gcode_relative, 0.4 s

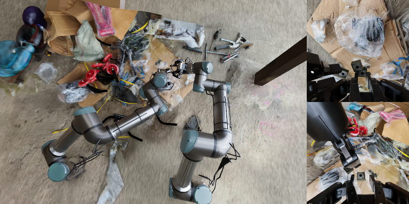R 809 -166 199, 22 68 -70, 96 -1 29, 41. L 794 -100 182, 60 0 -80, -33 91 -25, 23. Camera 228 -118 1344, 26 4 -96, 14 -99 0

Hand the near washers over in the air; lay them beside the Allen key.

T1 G91 G1 X0.4 Y3.2 Z-2.9 A0.0 B0.0 C0.0 S41.3
T2 G91 G1 X0.0 Y0.0 Z0.0 A0.0 B0.0 C0.0 S0.0
